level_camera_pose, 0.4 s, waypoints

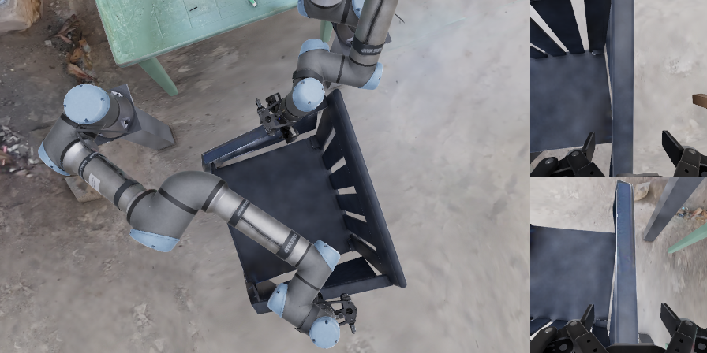R -9 1535 203, -29 95 -12, -43 -1 90, 88. L 122 1541 -350, 2 100 2, 23 1 -97, 87. Camera 1597, -3 100 3, 100 3 0
R498884301471595488457499590088 L531885162502600502523501403087

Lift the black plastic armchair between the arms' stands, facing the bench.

R497904302471595487457499590088 L530906163502600502523501403087
